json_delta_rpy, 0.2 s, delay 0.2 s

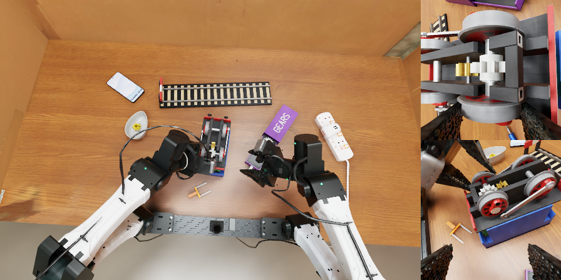R 194 -85 193, 25 80 -54, 90 -40 -18, 64. L 231 68 146, 44 -51 -74, -83 9 -55, 47. Camera 28 31 901, 31 1 -95, 5 -100 1

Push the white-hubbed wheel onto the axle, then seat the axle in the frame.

{"right": {"grip": 0.70}, "left": {"position": {"x": -0.3, "y": 0.3, "z": -0.7}, "rotation": {"roll": -0.1, "pitch": 0.0, "yaw": 0.1}, "grip": 0.62}}
